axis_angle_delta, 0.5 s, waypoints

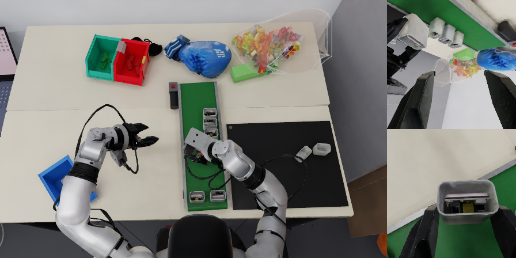R 335 19 121, 32 60 -74, 91 -42 5, 46. L 357 140 192, 37 -66 -65, 74 64 -22, 50. Camera 30 8 1008, 39 1 -92, 0 -100 -1

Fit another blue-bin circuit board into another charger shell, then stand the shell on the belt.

right position: 0.3 -0.8 0.2; rotation: -0.02 0.01 -1.00 27.2; gripper: 3.2
left position: 1.2 9.6 0.0; rotation: -0.22 0.27 0.94 57.1; gripper: 5.0
